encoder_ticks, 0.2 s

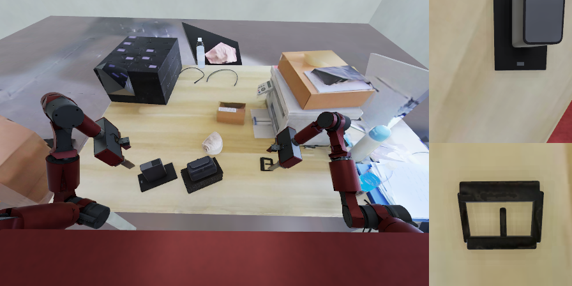R joints 135 -77 -97 -71 42 109 -71, 541 -254 58, 5 42 -90, 99 -12 0, 92. L joints -116 -88 108 -124 -29 134 26, 478 343 169, 11 -23 -97, -90 -43 0, 92. Torso joints 566. Base. Head 0 52. Camera 94 0 731, 63 1 -78, 1 -100 0
3589,1172,940,1241,2528,3283,1246,92,733,1047,3272,638,1717,3574,2339,92,566,0,0,2048,2048,2634

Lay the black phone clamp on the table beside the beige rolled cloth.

3580,1172,934,1259,2526,3259,1229,92,733,1047,3272,638,1717,3574,2339,92,566,0,0,2048,2048,2633
